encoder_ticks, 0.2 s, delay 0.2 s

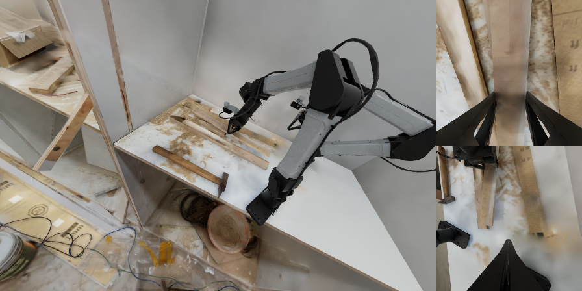R joints 5 45 49 -72 -19 -12, 153 -112 167, 31 35 -88, 37 -90 -23, 0. L joints -23 106 71 -49 -10 -41, 339 68 49, 17 11 -98, 32 -95 -5, 49. Camera 56 554 420, 41 -62 -67, -61 -73 30
2099,2564,2600,1224,1830,1915,0,1791,3252,2857,1495,1937,1587,49

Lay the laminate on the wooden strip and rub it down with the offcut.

2099,2564,2601,1224,1830,1915,0,2024,3046,2660,1555,1971,1759,5
